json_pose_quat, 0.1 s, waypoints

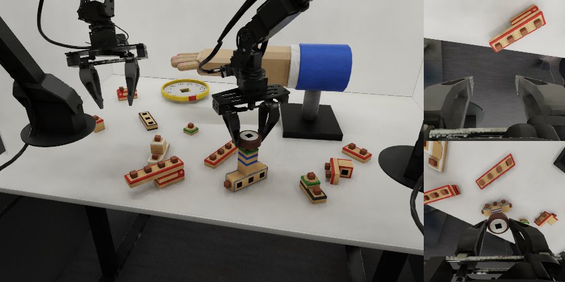R 159 -25 121, 3 0 -100, 53 -85 2, 51. L 111 241 204, -35 -20 -92, 24 -96 11, 51. Camera -451 -73 476, 84 17 -52, 20 -98 0
{"right": {"position": [0.159, -0.025, 0.121], "rotation": [0.005, 0.961, 0.275, 0.013], "gripper": 0.051}, "left": {"position": [0.111, 0.241, 0.204], "rotation": [0.080, 0.973, 0.110, -0.186], "gripper": 0.051}}

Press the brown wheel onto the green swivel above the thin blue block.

{"right": {"position": [0.159, -0.025, 0.119], "rotation": [0.006, 0.962, 0.273, 0.013], "gripper": 0.011}, "left": {"position": [0.111, 0.240, 0.204], "rotation": [0.082, 0.973, 0.107, -0.187], "gripper": 0.052}}
